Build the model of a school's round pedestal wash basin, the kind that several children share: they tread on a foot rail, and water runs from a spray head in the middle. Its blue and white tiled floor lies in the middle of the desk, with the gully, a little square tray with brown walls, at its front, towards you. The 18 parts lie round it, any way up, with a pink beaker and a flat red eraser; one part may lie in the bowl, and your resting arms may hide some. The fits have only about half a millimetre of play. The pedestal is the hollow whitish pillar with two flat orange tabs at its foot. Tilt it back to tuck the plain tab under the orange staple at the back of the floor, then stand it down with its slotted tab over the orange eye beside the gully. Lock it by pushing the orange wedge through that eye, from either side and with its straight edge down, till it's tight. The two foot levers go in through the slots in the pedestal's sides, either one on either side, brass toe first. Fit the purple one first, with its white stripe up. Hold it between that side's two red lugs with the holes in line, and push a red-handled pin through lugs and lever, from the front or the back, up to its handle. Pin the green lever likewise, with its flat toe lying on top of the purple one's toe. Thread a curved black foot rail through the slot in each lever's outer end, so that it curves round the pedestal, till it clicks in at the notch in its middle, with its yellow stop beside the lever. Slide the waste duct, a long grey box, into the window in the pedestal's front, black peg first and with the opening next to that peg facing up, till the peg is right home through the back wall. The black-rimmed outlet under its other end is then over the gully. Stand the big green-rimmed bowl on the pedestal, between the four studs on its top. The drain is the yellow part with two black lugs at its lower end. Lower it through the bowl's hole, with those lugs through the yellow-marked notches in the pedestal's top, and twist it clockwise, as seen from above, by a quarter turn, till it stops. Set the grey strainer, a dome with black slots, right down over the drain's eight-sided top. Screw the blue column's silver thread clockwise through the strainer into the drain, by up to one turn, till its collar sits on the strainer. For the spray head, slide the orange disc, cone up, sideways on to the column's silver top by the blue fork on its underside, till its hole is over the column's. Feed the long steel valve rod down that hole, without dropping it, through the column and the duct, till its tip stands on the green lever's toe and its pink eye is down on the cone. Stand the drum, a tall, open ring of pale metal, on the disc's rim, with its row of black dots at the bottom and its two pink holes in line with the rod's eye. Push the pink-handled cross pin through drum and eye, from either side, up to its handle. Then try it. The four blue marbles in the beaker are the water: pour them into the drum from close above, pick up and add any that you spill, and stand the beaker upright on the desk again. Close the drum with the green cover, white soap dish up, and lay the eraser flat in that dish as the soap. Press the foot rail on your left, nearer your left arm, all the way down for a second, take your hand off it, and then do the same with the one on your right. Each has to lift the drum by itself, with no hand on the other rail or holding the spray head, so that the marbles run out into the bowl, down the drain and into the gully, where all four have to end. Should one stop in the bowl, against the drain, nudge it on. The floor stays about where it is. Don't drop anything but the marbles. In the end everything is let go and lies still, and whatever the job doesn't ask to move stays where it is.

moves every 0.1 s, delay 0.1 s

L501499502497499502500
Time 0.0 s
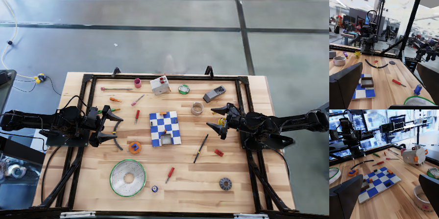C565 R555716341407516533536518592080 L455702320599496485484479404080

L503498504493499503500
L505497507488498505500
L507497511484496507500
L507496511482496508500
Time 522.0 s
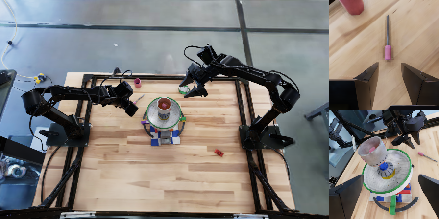C565 R523699365420544459476538589079 L455746373530589534574501433032

R495501510498493504500
R495502513498492505500
R495502512498493505500
R494504509498494503500
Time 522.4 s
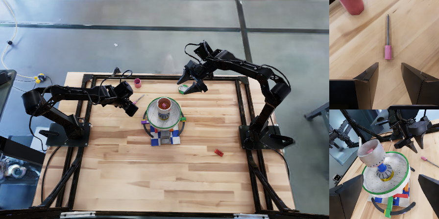C565 R521700370422538450465540585079 L455746373530589534574501433032

R493505507499495502500
R493505505499495501500
R493506504499496501500
R495504503499497501500
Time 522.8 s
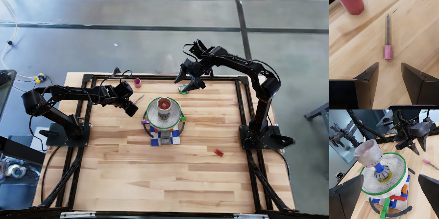C565 R518702372425535444459540582079 L455746373530589534574501433032

R496504502500498500500
R496505501500497499500
R495505500500497499500
R496504500
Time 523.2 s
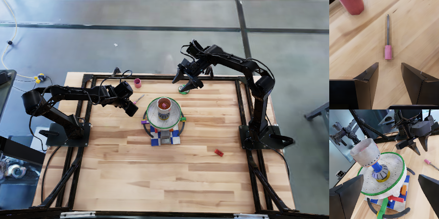C565 R516704373427535441456541580079 L455746373530589534574501433032

R497504500500498500500
R497504501
R498503500501498499500
R497504499
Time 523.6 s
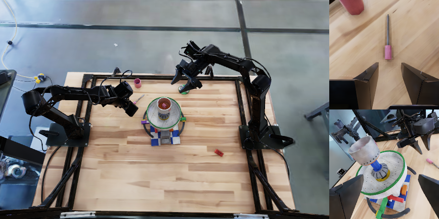C565 R515706373428536440454541579079 L455746373530589534574501433032

R497503499500498499500
R497504499
R497504499501498499500
R498503499
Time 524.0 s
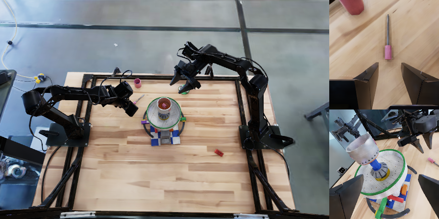C565 R514707372430537438453541578079 L455746373530589534574501433032

R498503499
R498503498500498499500
R498504498
R498503499500498499500
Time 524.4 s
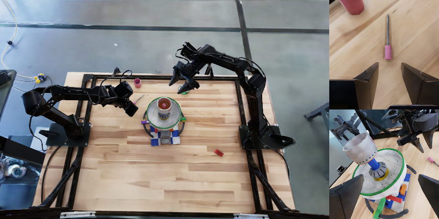C565 R513708372432538437451542577079 L455746373530589534574501433032

R499503500
hold
hold
hold
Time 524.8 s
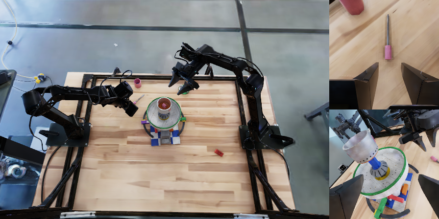C565 R513709371433538436451542576079 L455746373530589534574501433032

hold
L501503501
L502505502
L503508504
L503512504
L504512504
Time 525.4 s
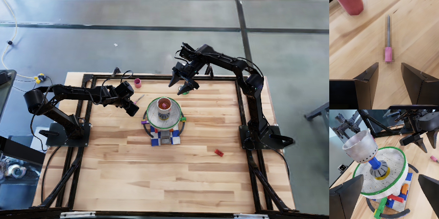C565 R513709371433538436451542576079 L456749374530589535574501433032

L503512503
L502510503
L501510503
L501506502
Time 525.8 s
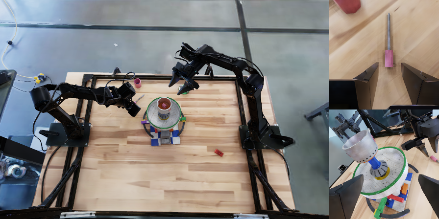C565 R513709371433538436451542576079 L457753375530589535574501433032

L501505501
L501505501
L501505501
L500504501
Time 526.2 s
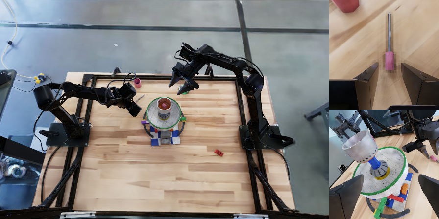C565 R513709371433538436451542576079 L458754376530589535574501433032

L501505501
L500504501
L500504501
L501504501
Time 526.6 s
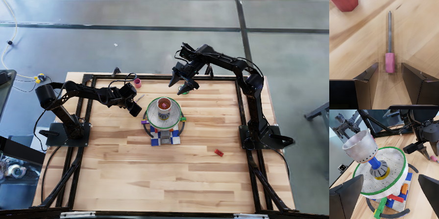C565 R513709371433538436451542576079 L458756377530589535574501433032

L501504500500500500468
L500502500500499500468
L499501499500500500481
L499500499499500500489
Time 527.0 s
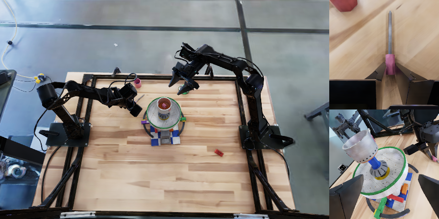C565 R513709371433538436451542576079 L458756377530589535574501433013

L499501500500500500489
L500501500500500500489
hold
hold
hold
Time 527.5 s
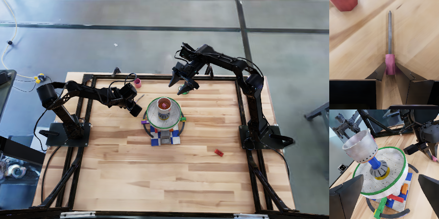C565 R513709371433538436451542576079 L458757377530589535574501433013

hold
L499495500
L499490500
L501478500500502500490
L503469500501504499490
L504470500503510499490
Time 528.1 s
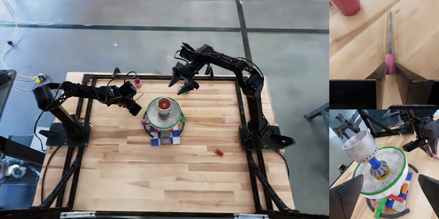C565 R513709371433538436451542576079 L458749376531589534573501431013

L506474499505515500490
L508476499506518500490
L508477499505518499490
L507479499505519499490
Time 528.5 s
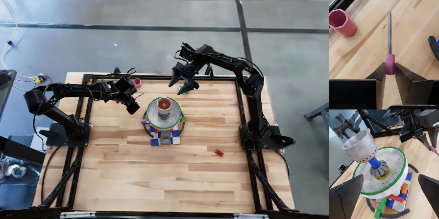C565 R513709371433538436451542576079 L461740376539587532555506417013

L507479499505519499490
L508478498506519499490
L508478498505519499490
L507478498505518500490
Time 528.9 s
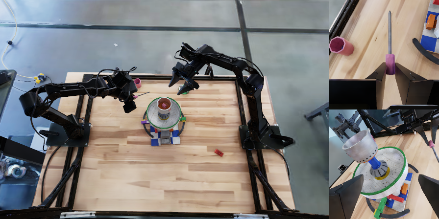C565 R513709371433538436451542576079 L464732375547584526532511406012

L507478498506518500490
L507478498506519499490
L507478498505519499490
L507478499505519499490
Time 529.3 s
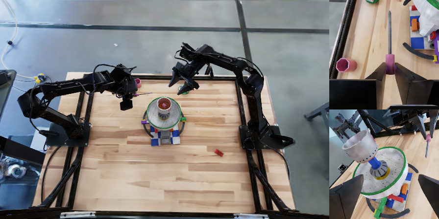C565 R513709371433538436451542576079 L466724374554582518507517402012

L507479499506518500490
L507478499506518499490
L507478498505519499490
L507477498505519499490
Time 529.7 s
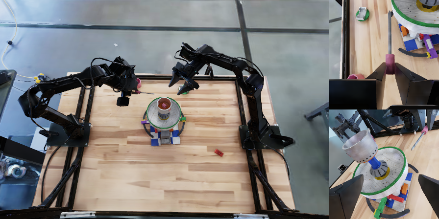C565 R513709371433538436451542576079 L469715373558581509482524405012

L506478498506519500490
L506479497506519500490
L507478499505518499490
L507478498505518499490
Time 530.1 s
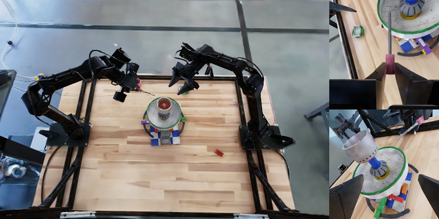C565 R513709371433538436451542576079 L472707372560580500458531414013

L506479498505518499490
L506486496505515500490
L507491496504512500490
L507498497502506500490
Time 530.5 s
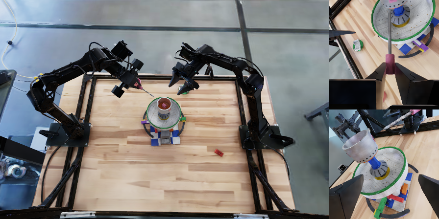C565 R513709371433538436451542576079 L474701371559580492442535427013

L506502497
L504504498
L503502498
L502503498
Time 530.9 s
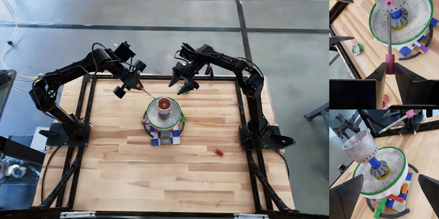C565 R513709371433538436451542576079 L476702369559580490440536429013

L503503498
L503503498
L502502499
hold
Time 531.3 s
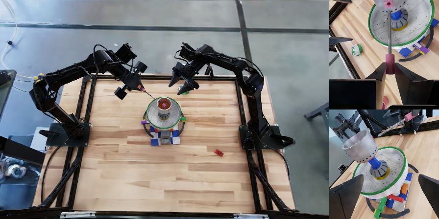C565 R513709371433538436451542576079 L477704368559580490440536429013

hold
hold
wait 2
L501497499498499500490
L503495498497498502490
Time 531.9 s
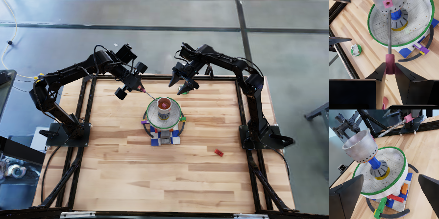C565 R513709371433538436451542576079 L477704368559580490440535428013

L503496499
hold
hold
hold
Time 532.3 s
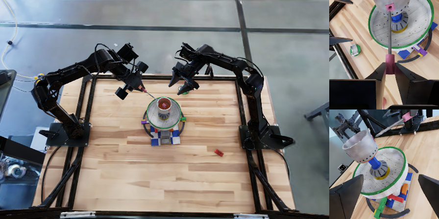C565 R513709371433538436451542576079 L478703368558581490441533426013

hold
L500500499
L500500499499501501490
L502501498
L503501497
L504500497
L504501497
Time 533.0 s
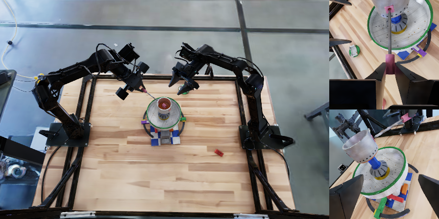C565 R513709372433538436451542576079 L478703367557582488440532427013

L504500497
L504500497
L504500497
L504500497
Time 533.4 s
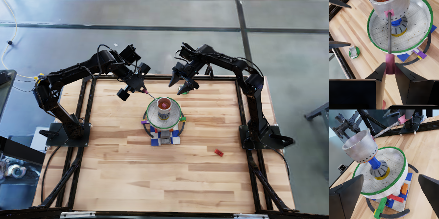C565 R513709372433538436451542576079 L480703366557582489440532427013

L504500497
L504500497
L504501497
L504501497
